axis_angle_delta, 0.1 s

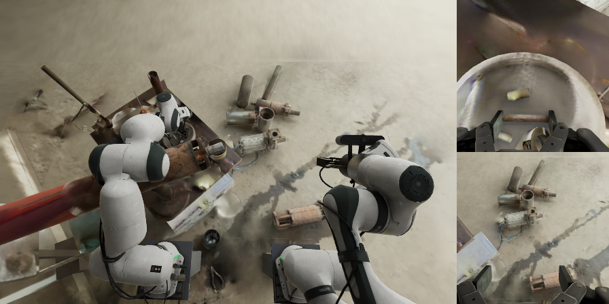R 351 -368 410, 50 0 -86, -1 -100 -1, 89. L 661 305 11, 0 0 -100, -36 -93 1, 64. Camera 55 -12 1121, 41 2 -91, 2 -100 -2

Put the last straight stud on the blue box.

left position: -0.1 0.0 2.3; rotation: 0.60 -0.80 -0.07 0.2; gripper: 2.4
